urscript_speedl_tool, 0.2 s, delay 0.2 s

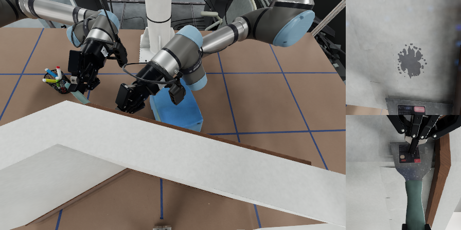R -253 353 230, -12 -1 -99, 0 -100 1, 27. L -134 354 150, -65 21 -73, -14 -98 -16, 1. Camera 703, 5 91 42, 100 -5 0

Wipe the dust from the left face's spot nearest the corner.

speedl(in_tool([-0.006, 0.003, -0.001, 0.00, 0.00, 0.00]), a=5) # right
rq_move(255) # right
speedl(in_tool([-0.007, 0.004, 0.003, 0.00, 0.00, 0.00]), a=5) # left
rq_move(252) # left
